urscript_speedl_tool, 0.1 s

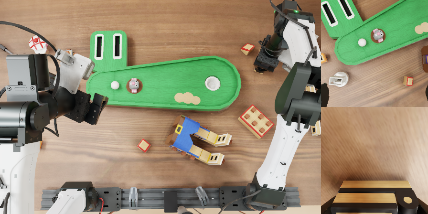R 352 886 424, -1 100 -2, -44 -2 -90, 63. L -181 618 218, 29 84 47, 90 -8 -43, 98. Camera 907, -1 96 28, 100 1 0

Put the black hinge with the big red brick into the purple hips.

speedl(in_tool([0.009, 0.044, -0.015, -0.05, 0.02, -0.45]), a=5) # right
rq_move(125) # right
speedl(in_tool([0.000, 0.000, 0.000, 0.00, 0.00, 0.00]), a=5) # left
rq_move(2) # left
